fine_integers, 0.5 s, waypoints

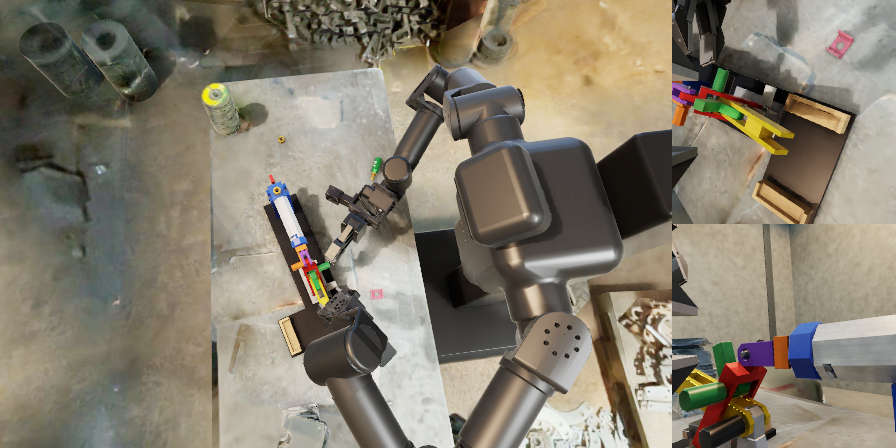R 342 -48 160, 70 72 4, -2 8 -100, 29. L 355 81 250, 18 -35 -92, 80 59 -7, 48. Camera 364 209 1220, -4 -31 -95, -99 12 0
34164,-4814,16009,-14223,6326,-5586,2913,35509,8079,25019,12448,25019,-3404,4830

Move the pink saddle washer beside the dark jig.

34150,-4807,15998,-14219,6323,-5577,2861,22866,8743,9888,19095,19442,-5044,4900
